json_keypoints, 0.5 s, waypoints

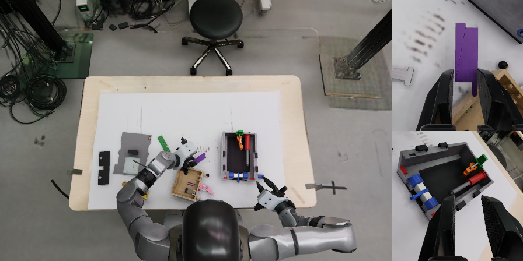R 188 -200 150, 80 41 -44, 60 -60 53, 23. L 284 31 48, 15 -64 -75, -83 -49 26, 21. Camera 65 38 1115, 31 -1 -95, -1 -100 1
{"right": {"points": [92.0, -249.3, 202.0, 174.8, -186.6, 138.0, 200.8, -212.5, 161.0]}, "left": {"points": [266.4, 108.3, 138.7, 267.2, 21.3, 53.6, 301.2, 41.5, 43.1]}}

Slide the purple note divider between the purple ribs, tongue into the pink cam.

{"right": {"points": [125.8, -214.3, 196.9, 201.0, -144.4, 131.1, 227.2, -155.6, 163.1]}, "left": {"points": [252.1, 124.3, 152.5, 285.4, 33.4, 81.0, 297.3, 46.8, 72.2]}}
